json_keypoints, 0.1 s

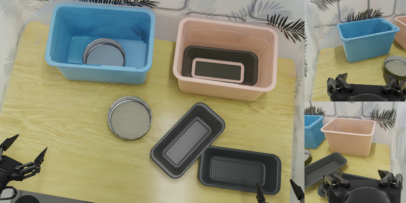R 299 -327 226, 79 23 -57, 27 -96 -1, 89. L 302 333 225, 80 -21 -56, -26 -97 0, 89. Camera 164 -23 1226, 29 5 -96, 16 -99 0
{"right": {"points": [204.3, -354.3, 294.4, 284.4, -274.5, 226.4, 313.9, -379.9, 225.6]}, "left": {"points": [206.2, 358.7, 292.6, 288.0, 280.3, 225.1, 316.5, 385.9, 225.6]}}

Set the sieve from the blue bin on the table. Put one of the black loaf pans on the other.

{"right": {"points": [204.8, -355.0, 292.2, 287.7, -292.5, 222.5, 308.8, -359.5, 222.9]}, "left": {"points": [220.2, 359.0, 294.4, 304.8, 299.6, 224.1, 323.4, 366.9, 224.4]}}
